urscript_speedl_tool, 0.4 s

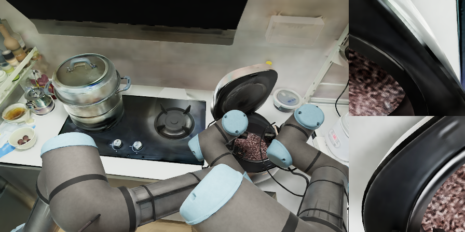R 414 805 518, 8 95 30, -95 -1 30, 33. L 228 807 574, 15 86 48, -95 0 30, 34. Camera 929, 0 77 64, 100 0 0

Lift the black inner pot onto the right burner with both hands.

speedl(in_tool([0.001, 0.001, 0.000, 0.00, 0.00, 0.00]), a=5) # right
rq_move(167) # right
speedl(in_tool([0.000, 0.000, 0.000, 0.00, 0.00, 0.00]), a=5) # left
rq_move(167) # left
